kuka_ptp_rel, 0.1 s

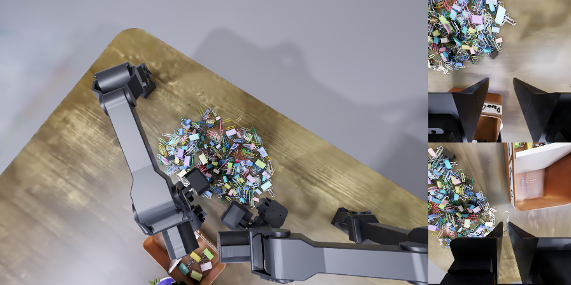R joints -30 121 113 -82 2 -16, 229 -62 133, 4 -2 -100, 96 -29 4, 7. L joints 34 96 75 -66 3 127, 177 145 113, -1 -7 -100, 2 100 -7, 42. Camera 152 7 772, -17 -11 -98, -57 82 0

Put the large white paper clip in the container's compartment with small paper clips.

R: PTP_REL {A1 -1.73, A2 2.69, A3 3.38, A4 0.72, A5 0.24, A6 -3.81}
R: GRIP(2.2)
L: PTP_REL {A1 -4.68, A2 -0.75, A3 -1.62, A4 0.47, A5 -0.34, A6 -4.75}
L: GRIP(41.5)
